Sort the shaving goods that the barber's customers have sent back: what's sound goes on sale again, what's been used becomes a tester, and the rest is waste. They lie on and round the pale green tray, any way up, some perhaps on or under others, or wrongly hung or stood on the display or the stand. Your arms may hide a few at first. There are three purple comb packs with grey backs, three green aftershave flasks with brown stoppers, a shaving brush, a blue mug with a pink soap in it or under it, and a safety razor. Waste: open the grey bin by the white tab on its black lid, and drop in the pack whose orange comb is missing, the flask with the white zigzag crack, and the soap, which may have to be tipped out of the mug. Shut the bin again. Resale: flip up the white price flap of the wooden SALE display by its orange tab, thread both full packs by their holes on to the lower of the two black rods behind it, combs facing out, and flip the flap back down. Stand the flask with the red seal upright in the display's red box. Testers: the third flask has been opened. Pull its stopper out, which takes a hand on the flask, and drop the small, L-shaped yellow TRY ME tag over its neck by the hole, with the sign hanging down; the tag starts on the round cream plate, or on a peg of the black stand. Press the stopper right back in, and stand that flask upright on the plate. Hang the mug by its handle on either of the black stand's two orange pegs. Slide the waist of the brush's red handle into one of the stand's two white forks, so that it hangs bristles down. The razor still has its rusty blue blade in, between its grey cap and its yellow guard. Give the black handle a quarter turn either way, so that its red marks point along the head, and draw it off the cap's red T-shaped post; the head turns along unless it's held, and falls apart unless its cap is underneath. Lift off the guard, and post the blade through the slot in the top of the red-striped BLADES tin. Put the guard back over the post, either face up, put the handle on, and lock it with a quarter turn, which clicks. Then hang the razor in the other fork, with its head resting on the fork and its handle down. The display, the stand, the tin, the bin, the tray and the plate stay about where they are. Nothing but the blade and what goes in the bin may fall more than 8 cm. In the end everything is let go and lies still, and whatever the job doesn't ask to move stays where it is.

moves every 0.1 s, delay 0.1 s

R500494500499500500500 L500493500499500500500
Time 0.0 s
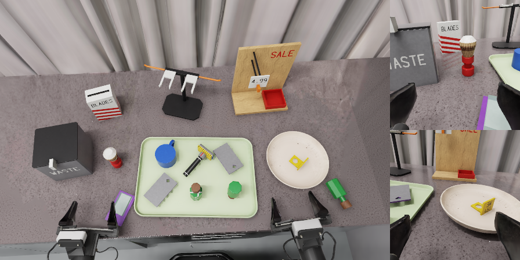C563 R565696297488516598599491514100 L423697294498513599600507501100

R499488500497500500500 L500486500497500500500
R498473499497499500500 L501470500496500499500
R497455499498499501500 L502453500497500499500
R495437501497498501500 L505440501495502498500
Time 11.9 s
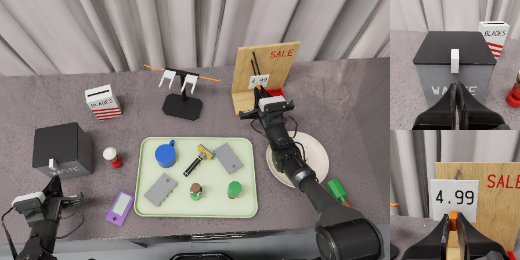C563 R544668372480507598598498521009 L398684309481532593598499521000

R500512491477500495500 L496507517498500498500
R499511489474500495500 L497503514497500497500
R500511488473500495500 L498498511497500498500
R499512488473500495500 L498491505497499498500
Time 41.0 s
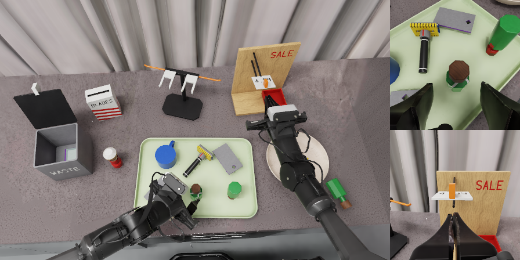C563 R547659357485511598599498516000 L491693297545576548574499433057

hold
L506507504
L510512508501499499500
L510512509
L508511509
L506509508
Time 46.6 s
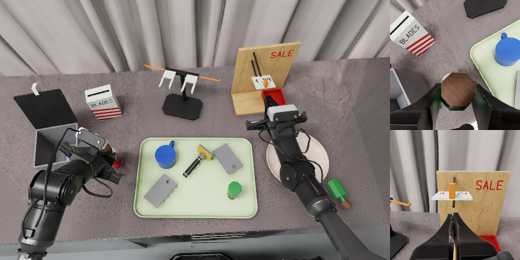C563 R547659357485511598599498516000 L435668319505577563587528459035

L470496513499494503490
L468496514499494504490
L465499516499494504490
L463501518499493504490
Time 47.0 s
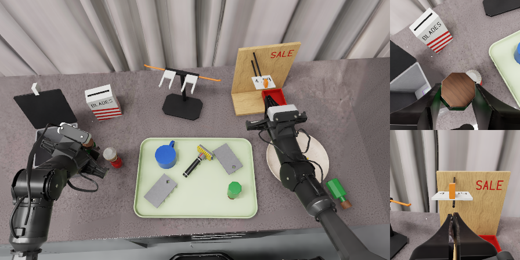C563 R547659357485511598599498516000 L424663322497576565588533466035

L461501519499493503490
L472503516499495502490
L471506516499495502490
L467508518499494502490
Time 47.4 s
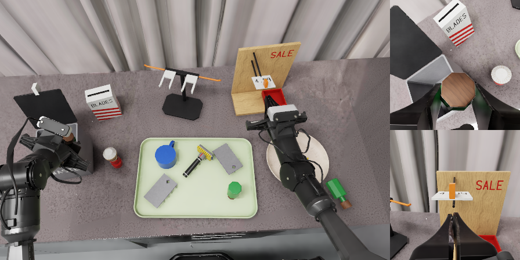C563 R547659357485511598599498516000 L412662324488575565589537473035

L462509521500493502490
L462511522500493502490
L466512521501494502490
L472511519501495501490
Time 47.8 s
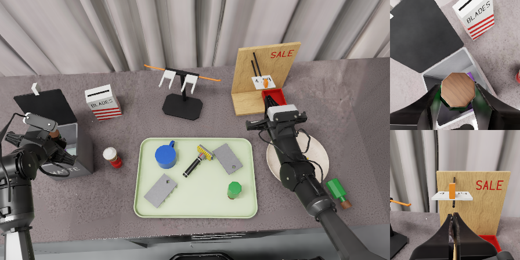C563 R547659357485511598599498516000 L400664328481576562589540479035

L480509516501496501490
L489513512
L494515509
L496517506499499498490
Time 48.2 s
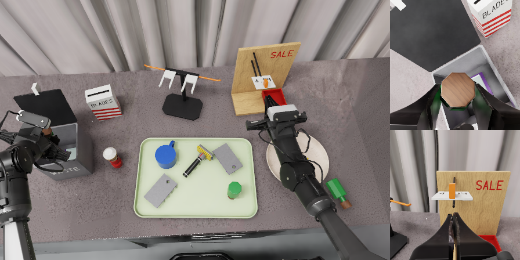C563 R547659357485511598599498516000 L394667330477575562589542482035

L497517505
L498515505
L499516506
L499516506
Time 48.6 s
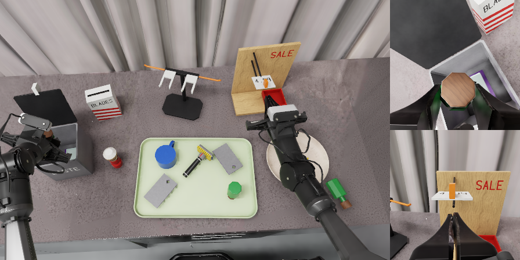C563 R547659357485511598599498516000 L393670330477576561589542482035

L499515505499499498490
L499511505
L500508505
L500507505
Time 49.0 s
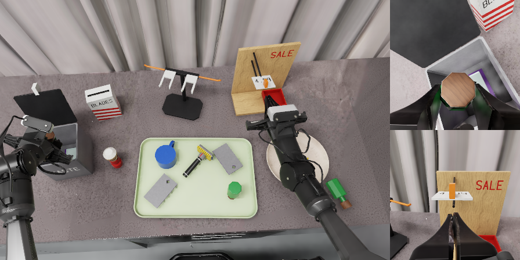C563 R547659357485511598599498516000 L393673330477576561589541482035

L500507505500499498521
L500507505500499498521
L500507505500499498513
L500507504
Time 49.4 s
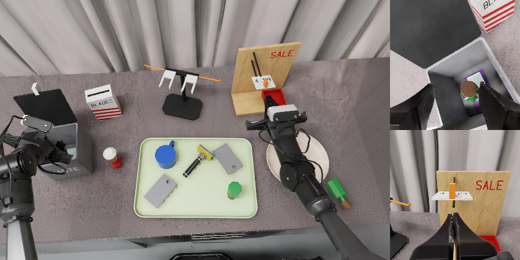C563 R547659357485511598599498516000 L393672330477576561589542482054

L500507503
L501504501
hold
hold
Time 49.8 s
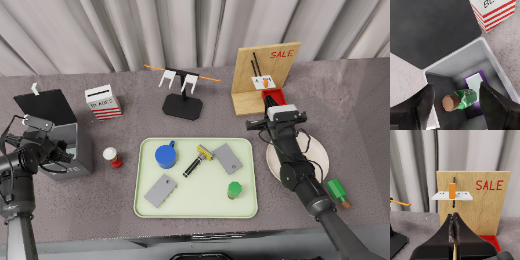C563 R547659357485511598599498516000 L393674331477576560590540483055

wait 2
L504491492
L507483485500500499500
L515475482504501497500
L522467483509503496500
L533478484513504492500
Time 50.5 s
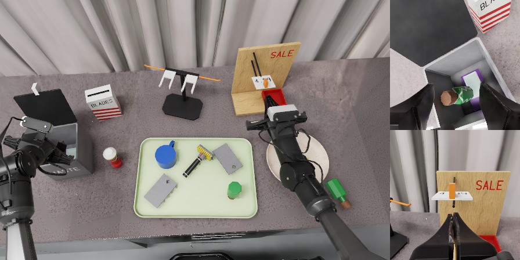C563 R547659357485511598599498516000 L395670328479575562591539484055

L540493484515506490500
L534502489512505491500
L534504490514506491500
L537503489517506491500
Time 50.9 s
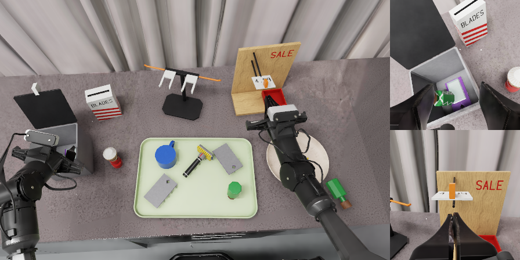C563 R547659357485511598599498516000 L406669323488568573594532486055

L531501491515505493500
L526498497514504494500
L522496502513504494500
L522496503513504494500
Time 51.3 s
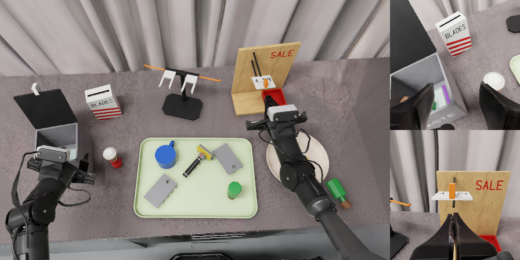C563 R547659357485511598599498516000 L416670321497555583596526486055

L522496503513504494500
L519499504513502493500
L516502506513500492500
L514505507513499492500
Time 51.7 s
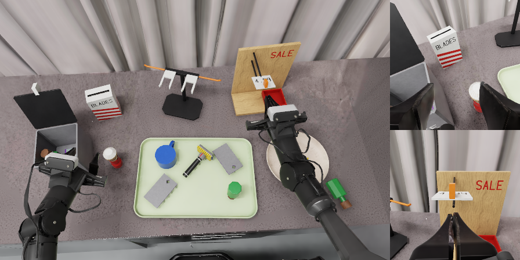C563 R547659357485511598599498516000 L422671321503546589597522486055

L513505506513499492500
L507516503510495492500
L502527499508492493500
L499535497506489492500
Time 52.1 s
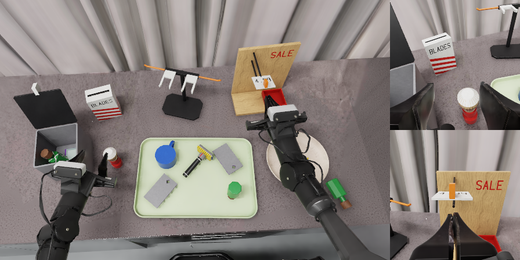C563 R547659357485511598599498516000 L426678322503534594599513492055

L498523498505491495500
L496522494503489495500
L496526490502488496500
L497528489500489497500
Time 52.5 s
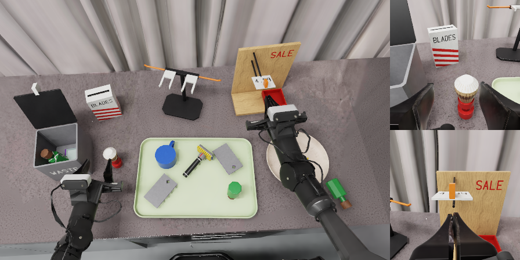C563 R547659357485511598599498516000 L426687319495529596600503505055

L502527494498488497500
L508523500497489498500
L511520502497491499500
L513514504498494501500
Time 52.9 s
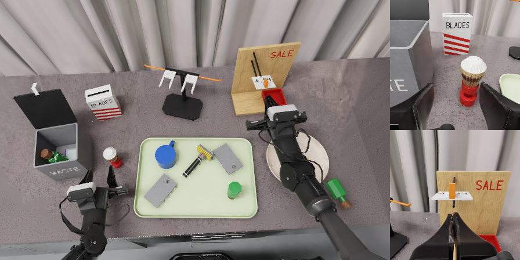C563 R547659357485511598599498516000 L425693317483530594598496519055

L515508506499498503500
L517504508499500504500
L518502509500501504500
L517501508500502504500
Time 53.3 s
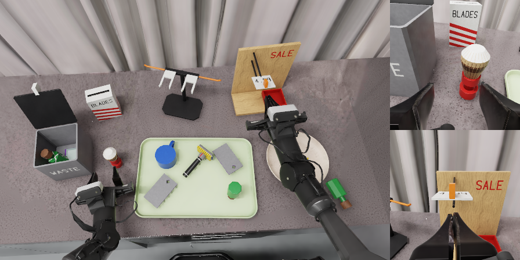C563 R547659357485511598599498516000 L427698317475534590596496528055

L517501508501502504500
L517500508501502504500
L515500507501503504500
L513498506501504504500
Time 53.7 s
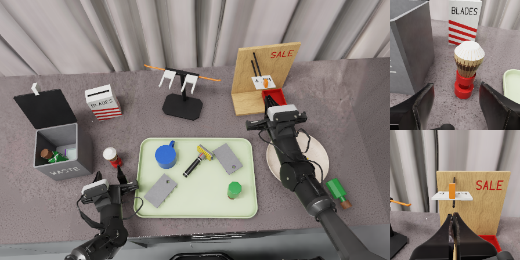C563 R547659357485511598599498516000 L429699318472535589595496531055

L511497506501505504500
L510497505501505504500
L510497505501506505500
L510498505501506505500
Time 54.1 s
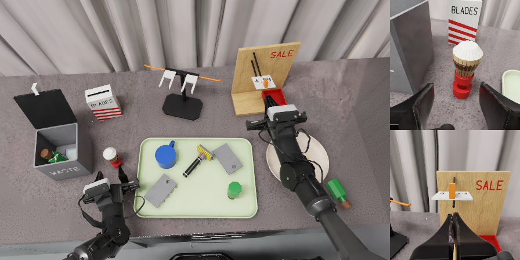C563 R547659357485511598599498516000 L430699319472536589595495532055

L509497505501505504500
L507498503501504503500
L505499502501503502500
L503500501
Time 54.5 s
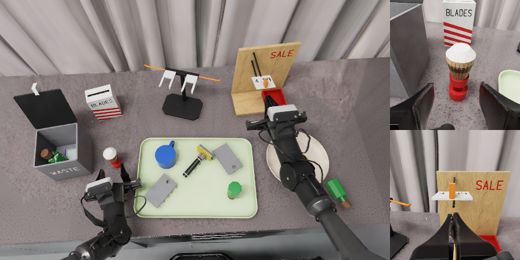C563 R547659357485511598599498516000 L432698320474534590596498529055

hold
hold
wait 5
L500503509500501499500
L500504517501501499500
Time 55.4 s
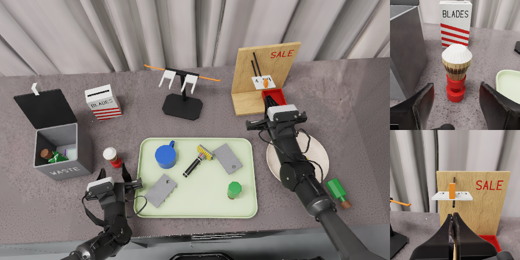C563 R547659357485511598599498516000 L433699321475533591596499527055

L500503518
L498501517503500498500
L496499516503499498500
L495498514503498498500
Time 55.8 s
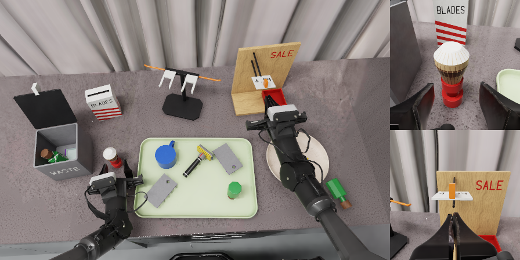C563 R547659357485511598599498516000 L433701325477534591597500524055

L495497512502498498500
L494497511502497497500
L493496510502497497500
L493496510502496497500
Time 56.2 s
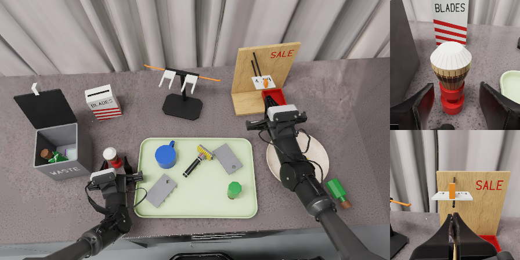C563 R547659357485511598599498516000 L432703328477534591597501524055

L492496510503496498500
L493494508503496498500
L494493505503497498500
L495491504503497497500
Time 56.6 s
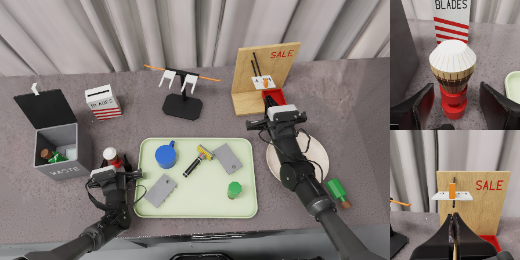C563 R547659357485511598599498516000 L431704330476535591597501525055

L496491503503497497500
L496491503503496497500
L495491503503496497500
L495492502503497498500
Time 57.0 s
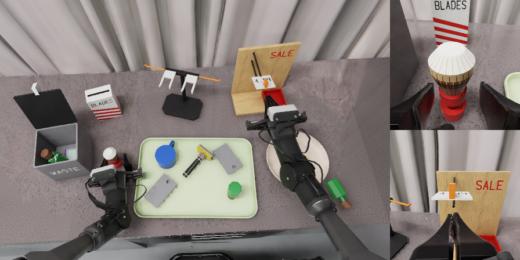C563 R547659357485511598599498516000 L431704331477535591597501525055

L495494500503497498464
L496495500502498499464
L497495500502498499478
L498496500501499500490
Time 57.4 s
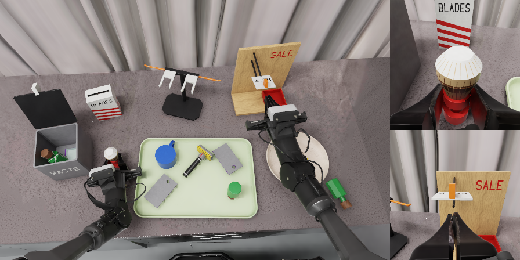C563 R547659357485511598599498516000 L430703331475534591596499527030

L499496500501500500490
L500497500501500501490
L500498501
hold
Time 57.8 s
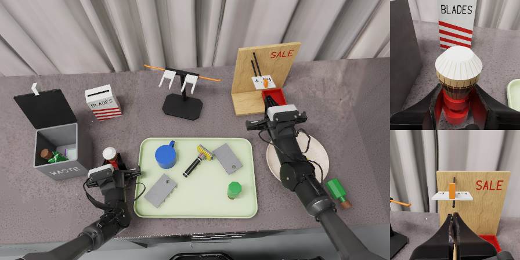C563 R547659357485511598599498516000 L429703331474533591596498528030

hold
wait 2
R491505496494496504500 L501492498498500499490
R482511491488492508500 L500483496495500498490
R471511487483489512500 L505476498497500489490
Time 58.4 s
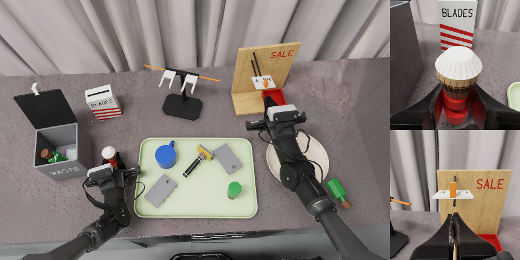C563 R546660357483514598599501517000 L429700331473533591596498529030

R466507484482489514500 L511474499499500482490
R461503484482491514540 L516482501501500476490
R459501484482493514540 L518489501501501475490
R469501488487496510540 L517497501500502481490
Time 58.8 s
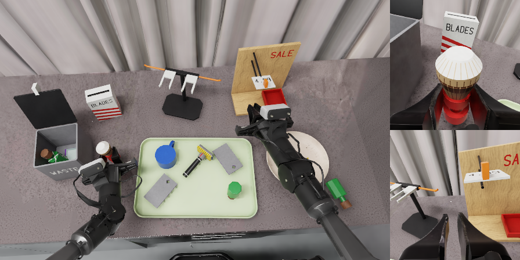C563 R535662352469529591595519526021 L430691331475535590593481532030

R471501490488498509524 L518500501500503482490
R481502494492501505511 L515502501499503488490
R476502494491501506500 L517501501500503486490
R471504494490501506500 L518500501500504484490
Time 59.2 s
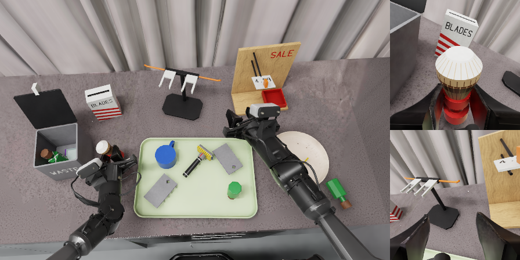C563 R525661347463535586591532527055 L432690331479536591588466534030

R464506492489501507500 L520500501501503481490
R462507491489502507500 L521500501501504481490
R461508491489503507500 L521499501501503481490
R475507495491503504500 L519499501500504486490
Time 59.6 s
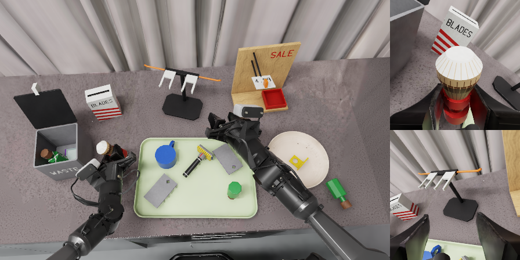C563 R511661344458540582587544524055 L434690332482537591579451536030

R477508494492504503500 L519499501500505486490
R475508492493504503500 L520500500500505485490
R468509490492505504500 L522500500501504483490
R478507494494504502500 L519500500500504486490
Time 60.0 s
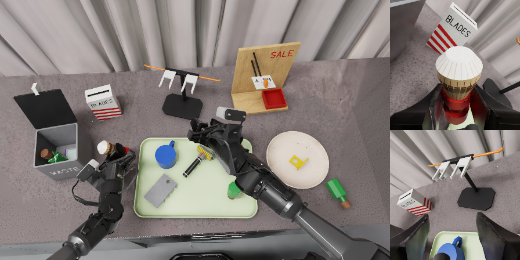C563 R499662340455543578583553519055 L436689332485537592571439536030

R479507493495505501500 L520499500500505486490
R478507492495506502500 L521499500500505485490
R473507489494507503500 L523498500501505483490
R484505494496506500500 L520499500500505487490
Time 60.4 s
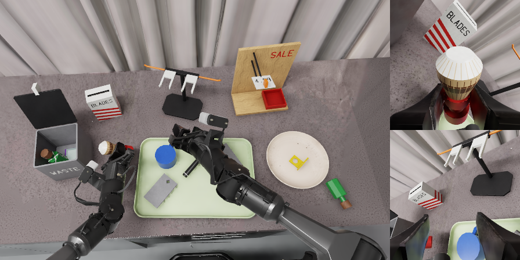C563 R486664334452546575578561513055 L439688333489536593558427535030

R486505493498505499500 L520499499500505486490
R483505490499504499500 L521499499500505485490
R479505488498504500500 L523498499500504483490
R488503493500504499500 L525498499500504479490
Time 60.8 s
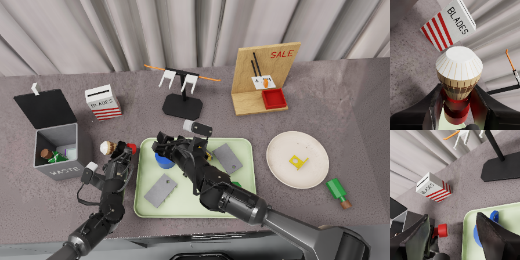C563 R477666329450547572575565510055 L441687333492535593548419534030

R502500500501505497500 L526498499501503476490
R511498506503506495500 L527497500501503474490
R515497508503506494500 L527497499500503473490
R515498508503506494500 L526498499500502474490
